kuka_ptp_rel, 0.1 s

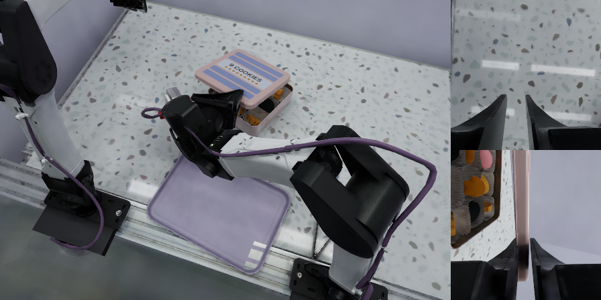R joints 67 109 64 14 61 -63, 310 27 166, 96 5 -26, 26 1 97, 12. L joints 6 108 95 -33 0 0, 493 351 190, 70 7 -71, 10 -99 1, 24. Camera -94 -78 718, 43 14 -89, 31 -95 0

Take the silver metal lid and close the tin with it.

R: PTP_REL {A1 -0.01, A2 -0.04, A3 0.00, A4 0.08, A5 -0.01, A6 -0.11}
R: GRIP(0.0)
L: PTP_REL {A1 0.01, A2 0.01, A3 0.04, A4 -0.06, A5 0.02, A6 0.00}
L: GRIP(23.6)
